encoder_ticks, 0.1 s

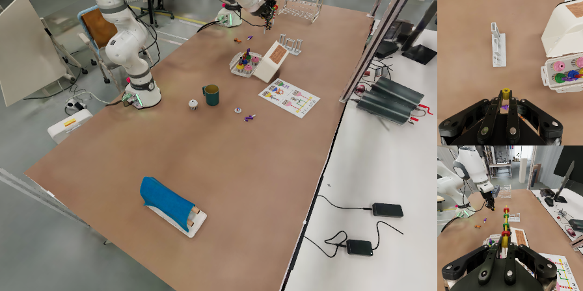R joints 15 -2 19 -121 64 136 -93, 473 -64 366, 7 78 -62, 100 -9 0, 17. L joints -18 -19 -16 -153 -1 139 -21, 362 318 188, 10 1 -100, -18 -98 -3, 18. Camera 861 -1148 858, -32 50 -81, 86 50 -3
2220,2026,2262,672,2777,3601,991,17,1847,1836,1861,305,2039,3627,1810,18

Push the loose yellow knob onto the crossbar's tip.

2220,2026,2262,672,2777,3601,991,0,1833,1860,1834,396,2099,3580,1893,0
